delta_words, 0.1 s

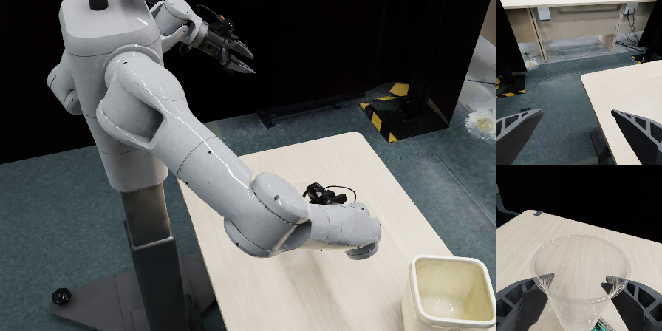R 136 977 911, -34 50 80, 87 -15 47, 59. L 3 829 1326, 83 56 3, 3 0 -100, 79. Camera 1083, 0 68 73, 100 0 0

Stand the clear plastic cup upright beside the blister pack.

R left 10 down 23 away 2 tipaway 1 cw 5 tipleft 6 close 1
